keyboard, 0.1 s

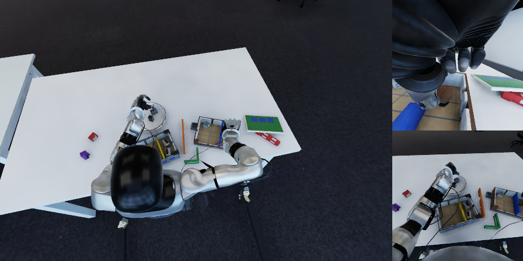R 147 775 450, 3 99 14, -16 15 -98, 44, tips -15 -68 136, -15 -126 133, 0 -81 80, 14 -82 76, 29 -85 72. L -229 730 582, 60 64 48, -56 -9 83, 33, tips -7 70 135, -10 116 132, 0 80 79, 14 84 74, 31 84 74. Camera 831, 0 87 50, 100 0 0

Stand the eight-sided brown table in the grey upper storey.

R> f2 z4 L> z4
